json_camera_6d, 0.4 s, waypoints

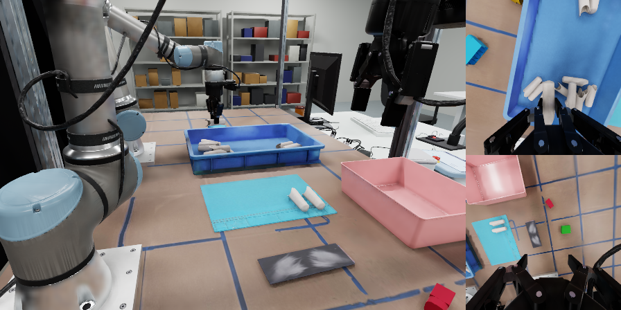R 203 -51 393, -8 92 37, 1 37 -93, 87. L -80 -152 1189, 0 93 37, 48 33 -82, 28. Camera 448, 1 -93 -37
{"right": {"position": [0.203, -0.051, 0.393], "rotation": [0.997, 0.068, 0.040, 0.012, 0.375, -0.927], "gripper": 0.087}, "left": {"position": [-0.080, -0.152, 1.189], "rotation": [0.879, -0.173, 0.444, 0.476, 0.329, -0.815], "gripper": 0.028}}

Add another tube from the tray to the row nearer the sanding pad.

{"right": {"position": [0.203, -0.052, 0.393], "rotation": [0.997, 0.068, 0.041, 0.012, 0.375, -0.927], "gripper": 0.087}, "left": {"position": [0.054, -0.121, 1.094], "rotation": [0.992, 0.055, -0.109, -0.122, 0.368, -0.922], "gripper": 0.000}}
